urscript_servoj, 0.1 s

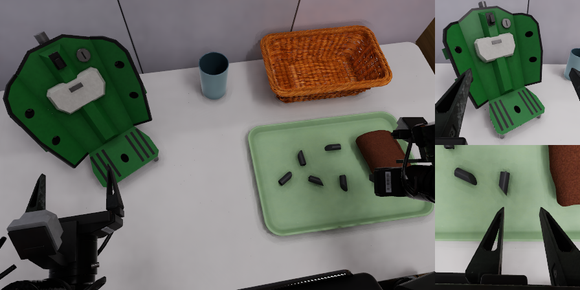R joints 8 75 -52 42 1 13, 215 -300 110, 43 5 -90, -9 -99 -10, 32. L joints -52 67 -16 -59 53 5, 252 226 247, 100 0 4, 0 -100 1, 92. Camera 69 47 674, 43 -7 -90, -16 -99 0
servoj([0.1474, 1.3101, -0.9054, 0.7313, 0.0171, 0.2326]) # right
rq_move(166) # right
servoj([-0.9060, 1.1670, -0.2791, -1.0271, 0.9257, 0.0816]) # left
rq_move(0) # left

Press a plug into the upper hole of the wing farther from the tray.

servoj([0.1648, 1.5090, -1.0219, 0.8128, 0.0227, 0.2655]) # right
rq_move(167) # right
servoj([-1.0197, 1.3331, -0.3080, -1.1557, 1.0315, 0.1013]) # left
